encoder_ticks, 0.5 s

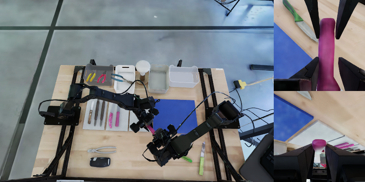R joints 35 114 80 -50 40 80, -121 -76 95, 49 43 -76, -65 76 0, 24. L joints 2 120 82 -17 33 38, -87 -46 88, -54 -48 -69, -66 75 0, 25. Camera -290 25 1024, 43 1 -90, 2 -100 0
2450,3343,2961,1478,2509,2962,24,2070,3408,2981,1856,2428,2486,25

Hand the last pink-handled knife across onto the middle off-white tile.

2450,3343,2963,1481,2509,2961,48,2070,3408,2980,1858,2424,2482,0
